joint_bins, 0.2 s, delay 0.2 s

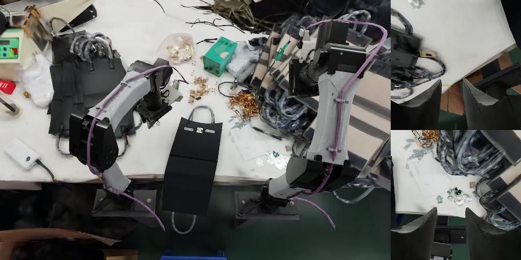R joints -10 85 109 -86 -5 -9, 278 -303 314, 47 0 -88, 0 -100 0, 36. L joints -23 97 84 -78 -3 25, 256 179 154, 1 5 -100, -74 -67 -4, 27. Camera -163 -8 913, 46 2 -89, 2 -100 -1

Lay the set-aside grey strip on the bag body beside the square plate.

128 128 128 128 128 128 106 127 129 129 128 128 128 80
